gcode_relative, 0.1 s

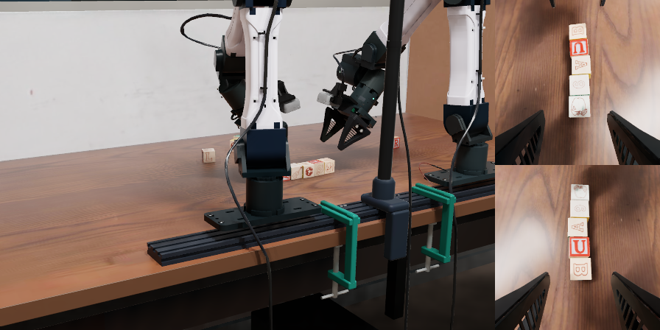R 275 -109 74, 6 62 -78, 100 0 8, 61. L 277 48 80, 6 -63 -77, -100 1 -9, 62. Camera -897 812 408, 83 -49 -26, -51 -86 0

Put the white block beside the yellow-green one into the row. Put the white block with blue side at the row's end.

T1 G91 G1 X-0.3 Y0.0 Z-0.3 A0.0 B0.2 C0.0 S62.0
T2 G91 G1 X-0.1 Y0.2 Z-0.4 A0.0 B0.0 C0.0 S62.5
